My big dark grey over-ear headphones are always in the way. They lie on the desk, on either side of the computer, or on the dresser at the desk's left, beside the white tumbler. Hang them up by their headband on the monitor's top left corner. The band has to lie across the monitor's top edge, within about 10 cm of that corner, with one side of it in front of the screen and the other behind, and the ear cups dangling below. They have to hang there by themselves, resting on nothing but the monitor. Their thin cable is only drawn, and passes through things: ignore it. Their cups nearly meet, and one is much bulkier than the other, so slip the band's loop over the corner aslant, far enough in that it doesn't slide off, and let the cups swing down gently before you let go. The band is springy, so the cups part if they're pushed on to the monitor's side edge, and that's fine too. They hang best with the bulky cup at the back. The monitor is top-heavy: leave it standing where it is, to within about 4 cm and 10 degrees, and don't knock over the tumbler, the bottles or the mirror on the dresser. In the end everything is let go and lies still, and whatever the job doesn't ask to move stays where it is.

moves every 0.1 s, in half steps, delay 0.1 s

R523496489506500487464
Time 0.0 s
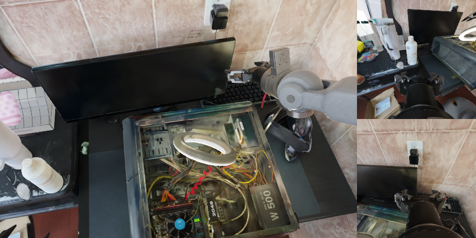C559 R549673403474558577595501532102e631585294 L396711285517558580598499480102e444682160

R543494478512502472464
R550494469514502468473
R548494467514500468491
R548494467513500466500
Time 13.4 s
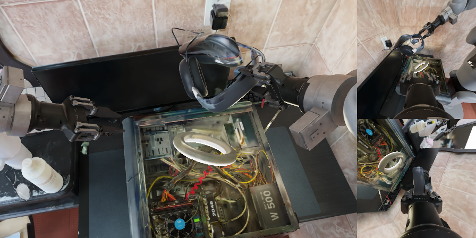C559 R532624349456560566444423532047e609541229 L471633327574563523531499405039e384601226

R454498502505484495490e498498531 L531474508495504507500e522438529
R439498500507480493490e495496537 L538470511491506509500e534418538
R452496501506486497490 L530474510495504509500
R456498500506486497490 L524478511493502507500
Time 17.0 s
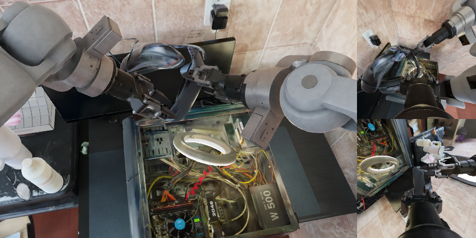C559 R506625348445560558430429506047e604540247 L498631332565575511532486406039e416556243

L516518500e529478506
L504512499
L504510499
L506510501
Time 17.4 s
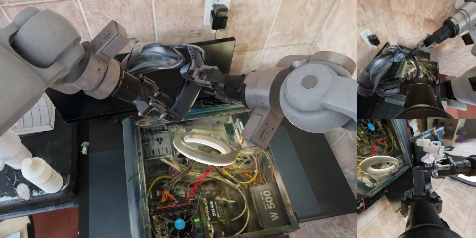C559 R506625348445560558430429506047e604540247 L500633332565575511532486406039e419554244

L508512499e517490504
L508510499e519488503
L506510499
L506510501
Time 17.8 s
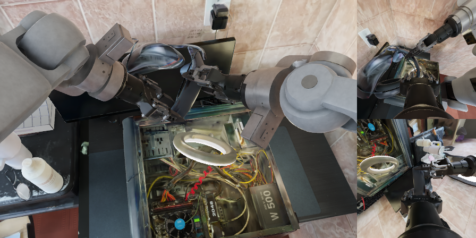C559 R506625348445560558430429506047e604540247 L501634332565575511532486406039e421553244

L506510499
L504506497500502500461
L502502498500502500461
L500502500500500500473e508494499
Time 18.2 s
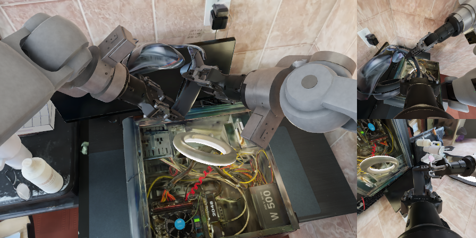C559 R506625348445560558430429506047e604540247 L502635332565575510531486406013e421552245

L500502500500500500488
L500502500500500500489
L500500500500500500489
L500500498
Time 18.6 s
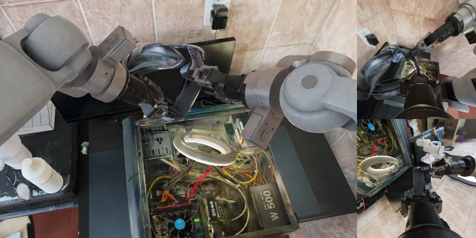C559 R506625348445560558430429506047e605540247 L502635332565575510531486406012e422552245

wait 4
R502500500502498500534 L502500500
R502502500502498500534 L504500499499500496490
R520486481500500500530
R535472461498500498512 L499496504
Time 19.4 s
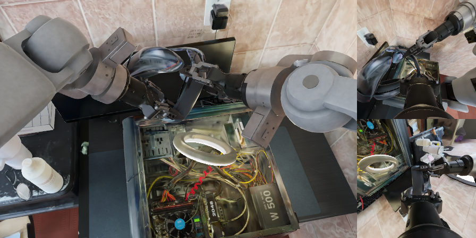C559 R507623347444559558430429505078e607540245 L502636332566575510531485406012e422552244

R526474468 L499494504
R534482471 L485492508502496500490
R551488462 L473492510502494500490e496498484
R537490473 L479494509
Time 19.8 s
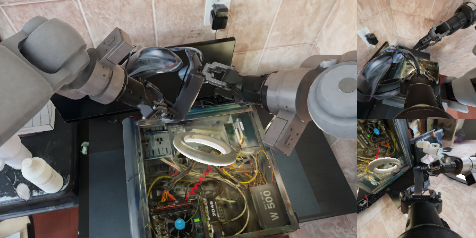C559 R515617341445560558430429506079e613543236 L500635332566575511533485407012e421552243

R525494480 L463492509504492497490
R529496478 L441486512504486497490
R524498483 L451490511502488498490
R512502488 L455492510502490500490
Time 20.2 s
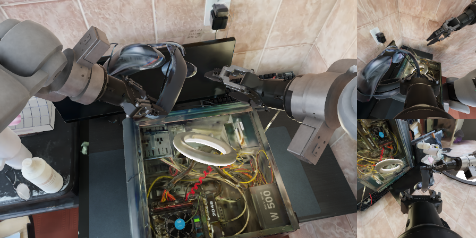C559 R520615338444559558430429505079e619546230 L491634334566573517539486409012e417553238

R509504491 L439490513504488499490
R509504491 L426486517504484497490
R507506493 L457490510502490498490
R503508494 L457490512502490498490
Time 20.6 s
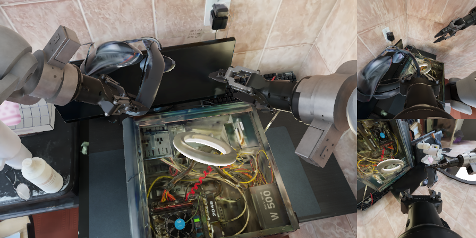C559 R521614337444559558430429505079e621547228 L479632336565572524547487413012e413556233

R501508496 L441488514504488497490
R501508496 L424486519504484497490
R501508496 L428486518504484497490
R501508496 L428486518504482497490
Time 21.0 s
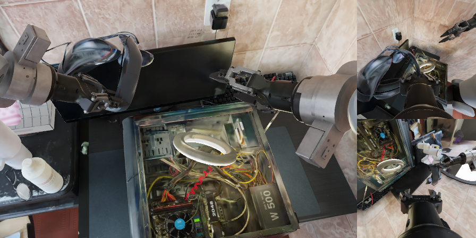C559 R521615336444559558430429505079e621547228 L467631339563571530554487417012e410558229

R502504498 L432488518501484496490
L430488520501484496490e494504487
L426490522501482496490e497502490
L434490521502484498490
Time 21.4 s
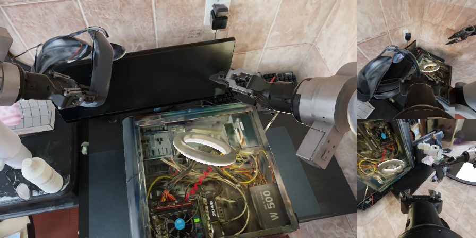C559 R521615336444560558430429505079e621547228 L453629342561569538563486424012e407559226

L437490523499484496490
L433492526499482494490
L439496523499484494490
L439500525497484494490
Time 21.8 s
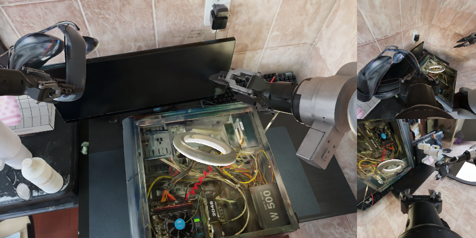C559 R521615336444560558430429505079e621547228 L441628347559568544571483431012e406561226

L436500531497482492490e503498520
L445500528497484494490e509494519
L446504530495484495490
L444506536495482491490
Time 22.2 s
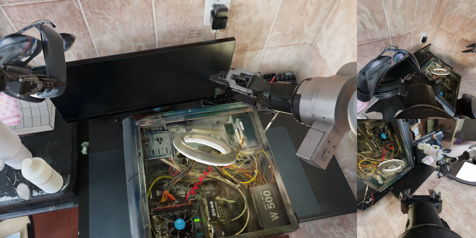C559 R521615336444560558430429505079e621547228 L430628352557566549577477440012e406561230

L452508531495486495490
L458510532495486493490e507500537
L463510538494486489490e512500545
L458518534493486493490
